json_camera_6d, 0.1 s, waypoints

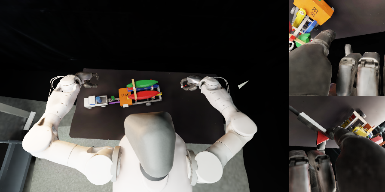R 290 -70 1126, -46 43 78, 16 90 -40, 9, tips -39 -88 189, -36 -106 193, -20 -80 98, 0 -81 92, 18 -88 81. L -330 -96 1029, 34 31 89, -8 -93 36, 33, tips -43 76 191, -41 121 197, -16 79 100, 3 80 94, 21 85 83. Camera 1156, 0 -34 -94
{"right": {"position": [0.290, -0.070, 1.126], "rotation": [0.872, 0.062, 0.486, 0.159, 0.902, -0.401], "gripper": 0.009, "thumb": [-0.039, -0.088, 0.189], "index": [-0.036, -0.106, 0.193], "middle": [-0.020, -0.080, 0.098], "ring": [0.000, -0.081, 0.092], "little": [0.018, -0.088, 0.081]}, "left": {"position": [-0.330, -0.096, 1.029], "rotation": [-0.936, 0.196, 0.293, -0.083, -0.931, 0.356], "gripper": 0.033, "thumb": [-0.043, 0.076, 0.191], "index": [-0.041, 0.121, 0.197], "middle": [-0.016, 0.079, 0.100], "ring": [0.003, 0.080, 0.094], "little": [0.021, 0.085, 0.083]}}

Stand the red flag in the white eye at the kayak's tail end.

{"right": {"position": [0.264, -0.068, 1.111], "rotation": [0.808, 0.112, 0.579, 0.178, 0.890, -0.421], "gripper": 0.000, "thumb": [-0.039, -0.088, 0.189], "index": [-0.036, -0.106, 0.193], "middle": [-0.020, -0.080, 0.098], "ring": [0.000, -0.081, 0.092], "little": [0.018, -0.088, 0.081]}, "left": {"position": [-0.330, -0.096, 1.028], "rotation": [-0.935, 0.197, 0.294, -0.084, -0.931, 0.356], "gripper": 0.035, "thumb": [-0.043, 0.077, 0.191], "index": [-0.041, 0.121, 0.197], "middle": [-0.016, 0.079, 0.100], "ring": [0.003, 0.080, 0.094], "little": [0.021, 0.085, 0.083]}}
